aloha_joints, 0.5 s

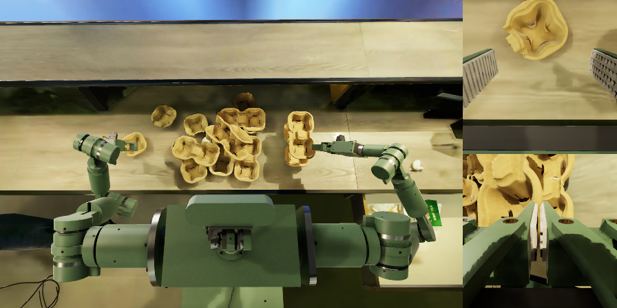R joints 115 -50 70 119 63 -84 -132, 400 -346 150, 36 50 -79, -2 -84 -54, 2. L joints -109 -87 109 -139 -5 139 -23, 400 434 161, 32 0 -95, -1 -100 0, 85. Camera -40 -5 1270, 35 0 -94, 0 -100 -1
[-1.901, -1.512, 1.899, -2.430, -0.090, 2.418, -0.394, 1.00, 2.010, -0.872, 1.220, 2.071, 1.103, -1.462, -2.295, 0.02]

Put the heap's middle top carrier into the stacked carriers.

[-1.901, -1.512, 1.899, -2.430, -0.090, 2.418, -0.394, 1.00, 1.833, -0.928, 1.189, 1.972, 0.977, -1.286, -2.436, 0.01]
